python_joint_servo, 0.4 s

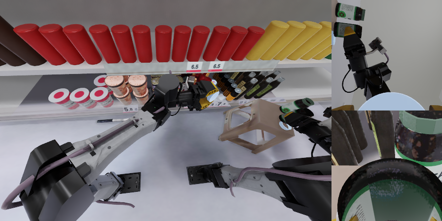R joints -80 95 72 -17 -54 -27, 207 -625 206, 88 -30 -37, -37 -92 -12, 44. L joints -44 98 69 33 44 -103, 278 -192 303, 4 -100 6, 15 6 99, 46. Camera 77 11 572, 48 -8 -87, -9 -100 4
right.servo_j([-1.394, 1.658, 1.263, -0.303, -0.935, -0.466])
right.gripper.move(0.044)
left.servo_j([-0.759, 1.707, 1.211, 0.578, 0.768, -1.790])
left.gripper.move(0.046)

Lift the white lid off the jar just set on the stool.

right.servo_j([-1.392, 1.654, 1.300, -0.305, -0.963, -0.501])
right.gripper.move(0.033)
left.gripper.move(0.034)
